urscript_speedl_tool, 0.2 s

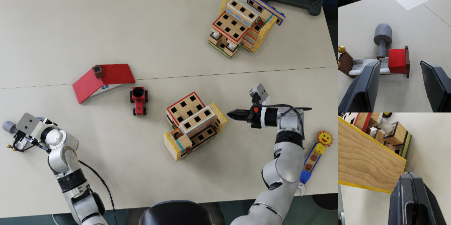R 182 888 287, -86 46 21, 48 63 61, 0. L -402 894 250, -76 53 39, 46 1 89, 45. Camera 950, 0 95 31, 100 0 0

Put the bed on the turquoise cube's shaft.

speedl(in_tool([0.000, 0.000, 0.000, 0.00, 0.00, 0.00]), a=5) # right
rq_move(255) # right
speedl(in_tool([-0.006, 0.001, 0.027, 0.00, 0.00, 0.00]), a=5) # left
rq_move(115) # left
